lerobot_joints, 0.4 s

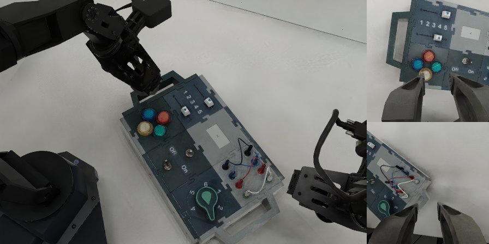R joints 43 -28 49 -4 49 38, 200 -122 217, 28 22 -94, 16 -97 -18, 30. L joints -6 -30 47 -14 57 16, 241 220 233, 23 -23 -94, -33 -93 15, 30. Camera -16 0 752, 38 21 -90, 48 -88 0
{"right_j1.pos": 43.4, "right_j2.pos": -28.5, "right_j3.pos": 49.0, "right_j4.pos": -3.9, "right_j5.pos": 49.2, "right_j6.pos": 38.3, "right_grip.pos": 43, "left_j1.pos": -5.9, "left_j2.pos": -29.8, "left_j3.pos": 46.6, "left_j4.pos": -14.4, "left_j5.pos": 57.1, "left_j6.pos": 15.8, "left_grip.pos": 42}

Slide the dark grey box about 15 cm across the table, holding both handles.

{"right_j1.pos": 60.2, "right_j2.pos": -21.8, "right_j3.pos": 44.1, "right_j4.pos": -15.2, "right_j5.pos": 58.0, "right_j6.pos": 76.6, "right_grip.pos": 42, "left_j1.pos": -3.0, "left_j2.pos": -15.3, "left_j3.pos": 35.3, "left_j4.pos": -7.7, "left_j5.pos": 60.0, "left_j6.pos": 23.1, "left_grip.pos": 41}
